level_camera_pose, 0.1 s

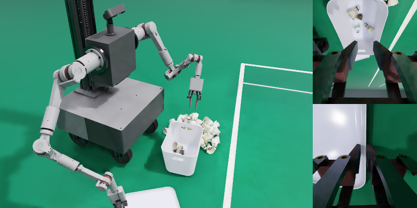R -192 1417 971, 17 98 4, -96 18 -20, 10. L 245 1054 1515, -13 88 -45, 96 0 -28, 31. Base. Camera 1435, 0 56 83, 100 0 0
R452854493517598504404518480010 L561764629487588455596500472031 B500500500

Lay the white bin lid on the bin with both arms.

R452854493517598504404518480000 L561764629487588455596500472030
